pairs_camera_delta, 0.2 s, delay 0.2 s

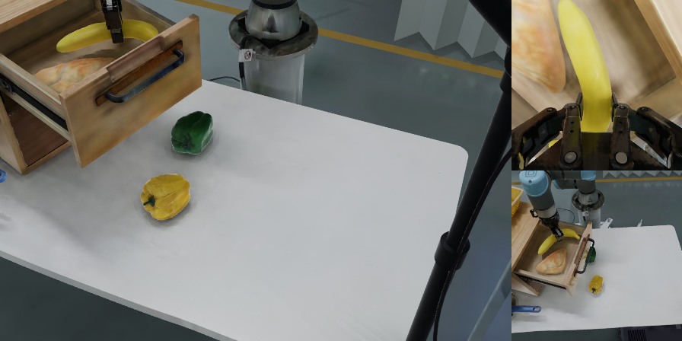R -264 -268 1161, 0 68 73, -19 -72 67, 37. Camera 929, 0 -68 -73

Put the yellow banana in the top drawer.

position x=-1 y=+4 z=+8 rotation rx=+0.0 ry=-0.1 rz=+0.1 grip=-37
